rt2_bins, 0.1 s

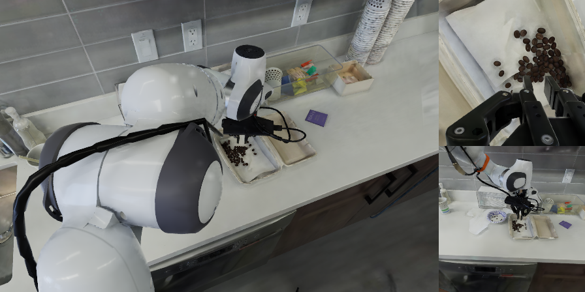R 588 -258 261, 2 -2 -100, 15 99 -1, 21. Camera 23 -131 998, 59 -5 -80, -9 -100 0

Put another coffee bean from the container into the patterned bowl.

0 127 123 128 128 128 129 193
